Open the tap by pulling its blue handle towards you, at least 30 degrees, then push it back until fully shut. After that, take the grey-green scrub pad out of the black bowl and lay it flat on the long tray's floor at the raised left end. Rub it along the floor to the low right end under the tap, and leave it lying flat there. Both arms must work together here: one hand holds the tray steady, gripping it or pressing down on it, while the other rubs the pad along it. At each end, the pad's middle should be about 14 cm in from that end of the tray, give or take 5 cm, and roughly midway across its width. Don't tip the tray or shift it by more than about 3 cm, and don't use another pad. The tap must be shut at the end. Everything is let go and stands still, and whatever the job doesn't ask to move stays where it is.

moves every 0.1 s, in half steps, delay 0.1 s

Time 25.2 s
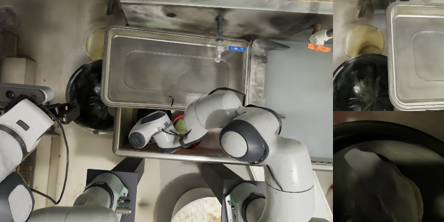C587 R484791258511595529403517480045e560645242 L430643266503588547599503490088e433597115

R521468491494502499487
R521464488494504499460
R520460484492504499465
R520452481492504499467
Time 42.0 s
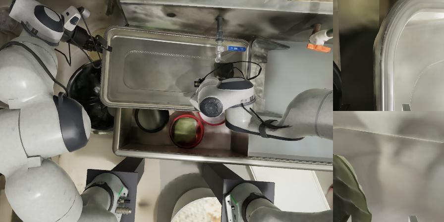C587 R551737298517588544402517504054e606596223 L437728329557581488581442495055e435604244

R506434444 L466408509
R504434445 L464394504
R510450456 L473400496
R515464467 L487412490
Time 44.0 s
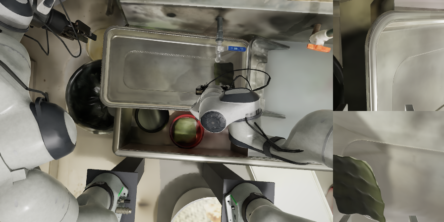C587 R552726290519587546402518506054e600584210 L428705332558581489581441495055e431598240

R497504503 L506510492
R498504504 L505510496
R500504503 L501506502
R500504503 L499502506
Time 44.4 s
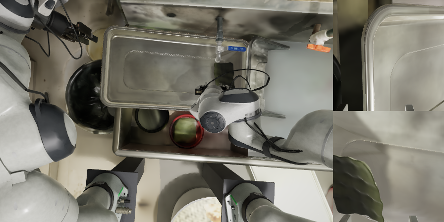C587 R551726290518587546402518506054e600584210 L429706330558580487581441496055e431598239

R500504503 L498500507
R500504503 L498500507
R500504503 L498500504
R500504503
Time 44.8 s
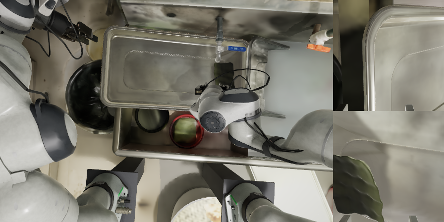C587 R551726290518587546402517506054e600584211 L429707331558581488581442495055e432598239

hold
hold
hold
hold
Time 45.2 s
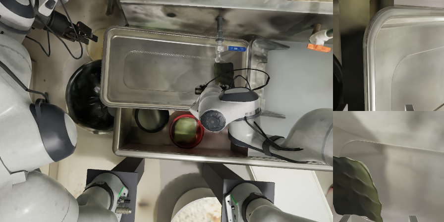C587 R551727290518587545402517507054e601584211 L429707331558581488581442495055e432598239

hold
hold
hold
hold
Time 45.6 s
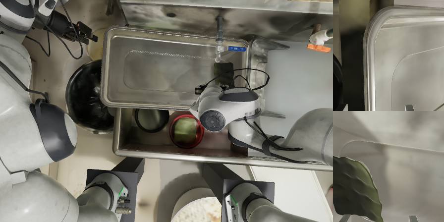C587 R551727290518587545402517507054e601584211 L429707331558581488581442495055e432598239

hold
hold
hold
hold
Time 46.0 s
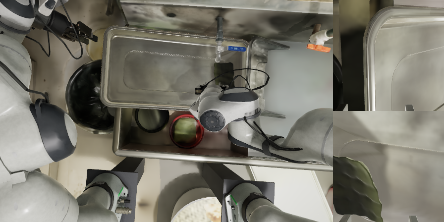C587 R551727290518587545402517507054e601584211 L429707331558581488581442495055e432598239

hold
hold
hold
hold
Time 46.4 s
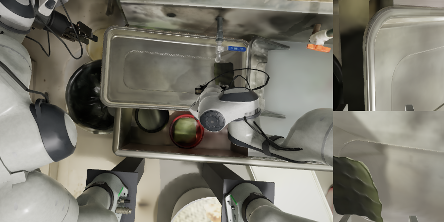C587 R551727290518587545402517507054e601584211 L429707331558581488581442495055e432598239

done
